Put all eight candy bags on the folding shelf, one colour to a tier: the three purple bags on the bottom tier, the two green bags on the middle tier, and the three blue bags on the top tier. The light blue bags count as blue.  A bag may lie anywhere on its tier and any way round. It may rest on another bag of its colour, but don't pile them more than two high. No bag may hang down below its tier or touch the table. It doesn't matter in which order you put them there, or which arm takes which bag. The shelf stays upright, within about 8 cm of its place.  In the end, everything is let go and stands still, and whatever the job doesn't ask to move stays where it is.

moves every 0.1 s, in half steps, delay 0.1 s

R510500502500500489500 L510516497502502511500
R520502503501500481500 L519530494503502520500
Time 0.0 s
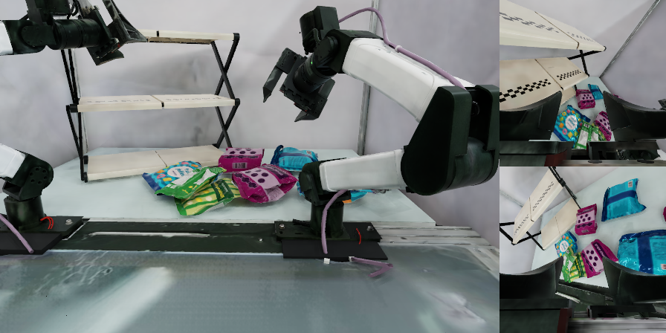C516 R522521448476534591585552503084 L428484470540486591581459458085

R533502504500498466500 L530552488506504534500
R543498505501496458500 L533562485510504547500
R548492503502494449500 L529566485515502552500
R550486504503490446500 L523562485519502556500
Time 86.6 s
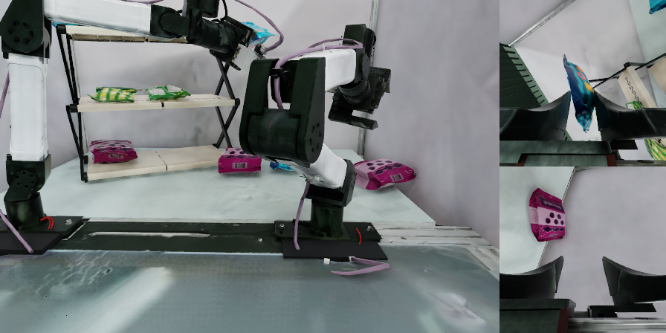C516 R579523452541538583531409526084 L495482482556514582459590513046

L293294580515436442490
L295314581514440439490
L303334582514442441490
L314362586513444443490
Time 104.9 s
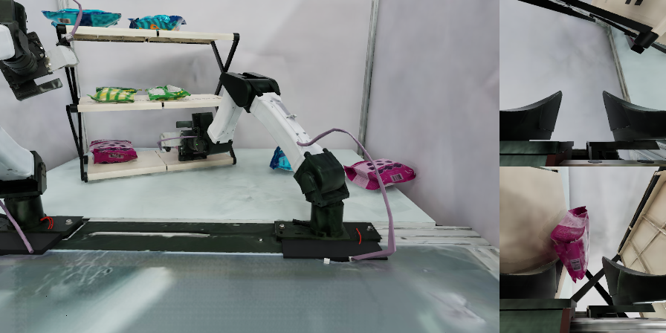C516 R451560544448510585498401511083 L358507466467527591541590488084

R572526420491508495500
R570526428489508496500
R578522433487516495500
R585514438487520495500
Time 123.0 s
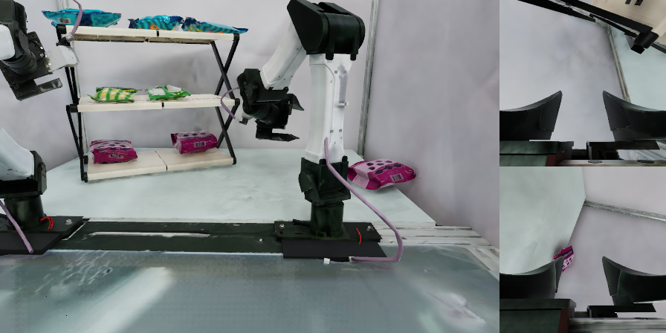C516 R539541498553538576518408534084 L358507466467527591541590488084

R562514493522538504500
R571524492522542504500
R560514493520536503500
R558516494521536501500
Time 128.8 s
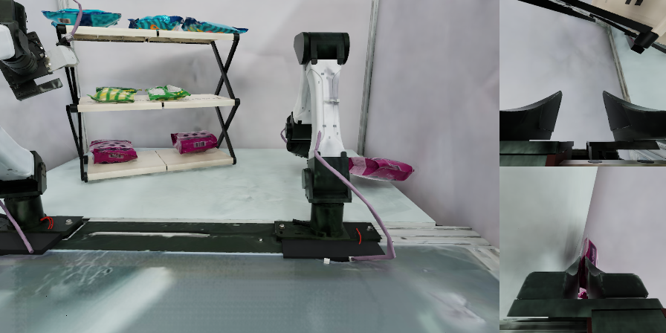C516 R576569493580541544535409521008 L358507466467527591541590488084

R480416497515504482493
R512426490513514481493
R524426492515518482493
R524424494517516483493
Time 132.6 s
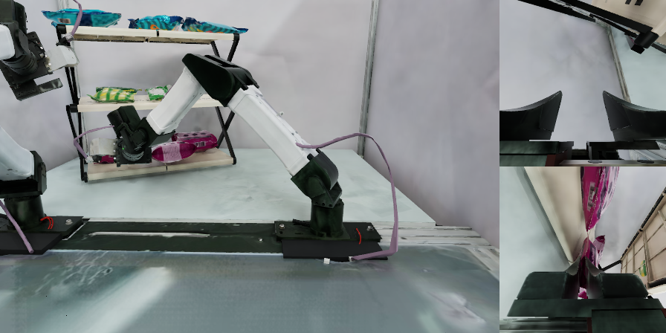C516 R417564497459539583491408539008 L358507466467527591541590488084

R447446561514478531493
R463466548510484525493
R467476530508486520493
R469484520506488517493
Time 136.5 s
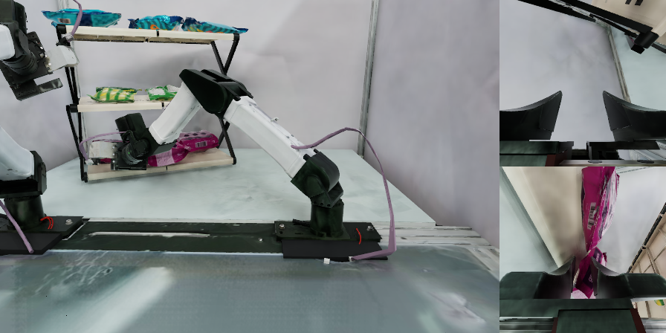C516 R409569504444535575494408538032 L358507466467527591541590488084

R497478507504502506500
R497478507504502506500
R497478507504502506500
R497480507504502506500
R514478486504502506510
R531478463504502506510
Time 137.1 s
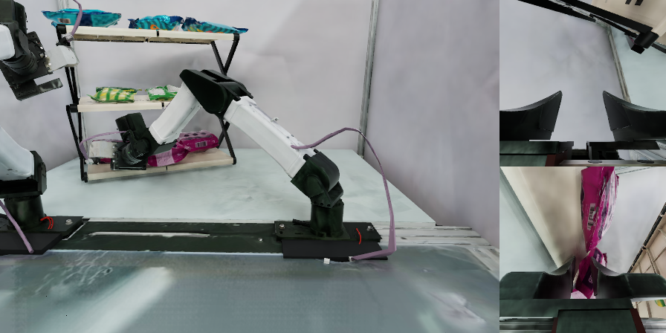C516 R409569505444534575495408538033 L358507466467527591541590488084

R548482439503502503516
R563488423501504498510
R556490418501504498507
R560474409499504497510
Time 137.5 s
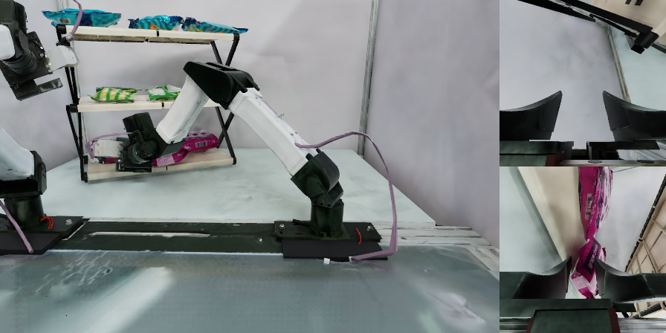C516 R415568499443532575497407537049 L358507466467527591541590488084

R560442407502504501509
R558388424507508509515
R551358438510508514509
R529374462511508515507
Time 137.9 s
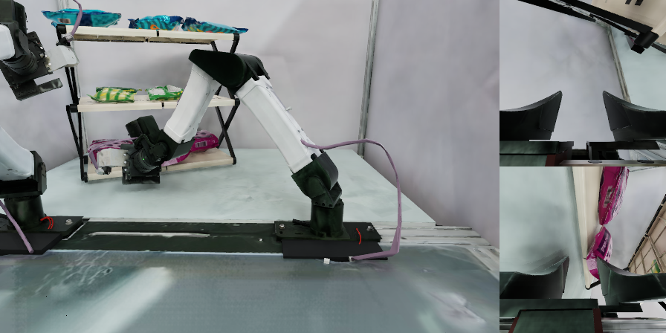C516 R424569485444539573490409541063 L358507466467527591541590488084

R520408480510508512500
R514446492508508507500
R515470495507508505500
R513470494507506505500
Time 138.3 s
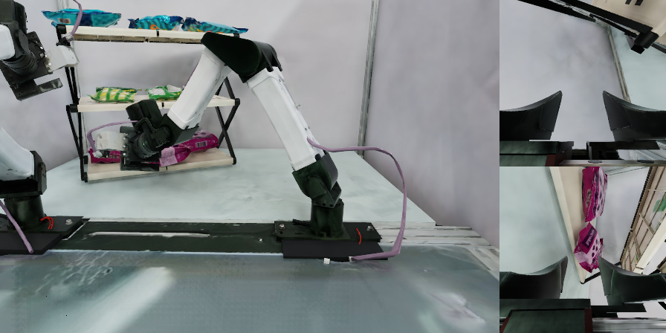C516 R425559482443535574494408539066 L358507466467527591541590488084

R510468495507506505500
R510466495507506505500
R508464496508506507500
R508464496508506507500
R508462496508506507500
R508462496508506507500
R508462496508506507500
R508462496508506507500
R508462496508506507500
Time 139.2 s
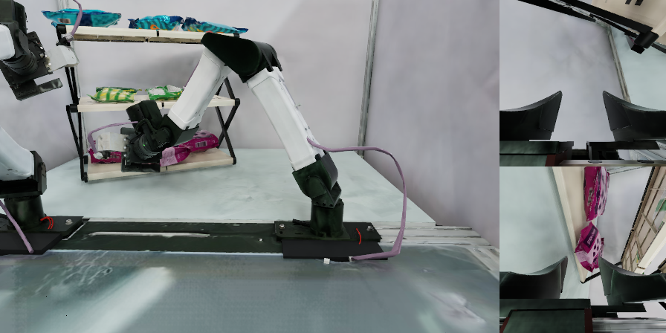C516 R426559481443536574494408540066 L358507466467527591541590488084

R506464496508504507500
R503462497506504507500
R498462499505502508500
R497470501504502506500
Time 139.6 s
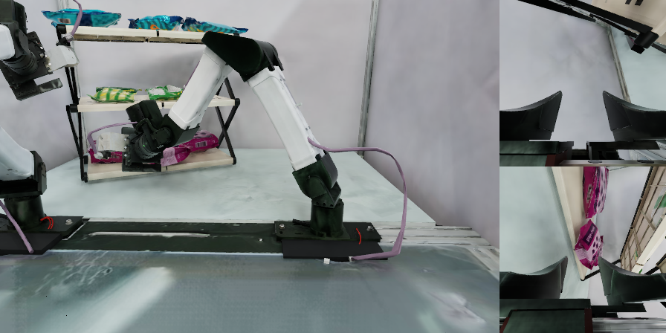C516 R427558481445535576494408539066 L358507466467527591541590488084

R497476501504500506500
R496478500504500506500
R496478500504500506500
R496478500504500506500
R496478500502500505500
R496480500502498505500
R496480500
R496478500502498505500
R496480500
R496480500
R496480500
R496480500
R496480500
R496480500
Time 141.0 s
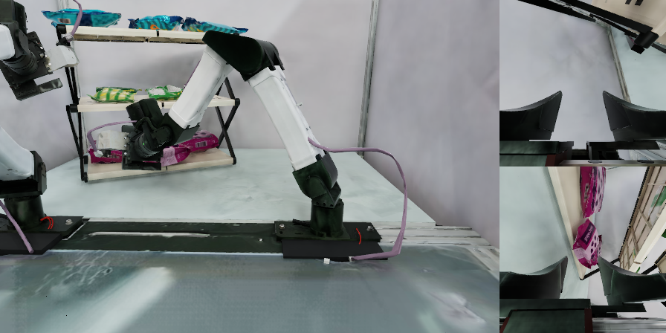C516 R427557481445534577496408538066 L358507466467527591541590488084

R496484500
R496490499
R496498499
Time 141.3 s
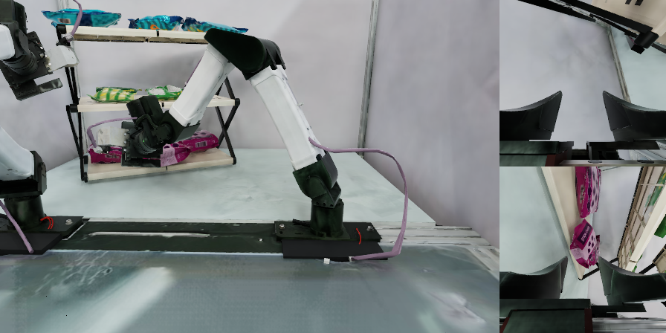C516 R427555481445532577497407537066 L358507466467527591541590488084

done
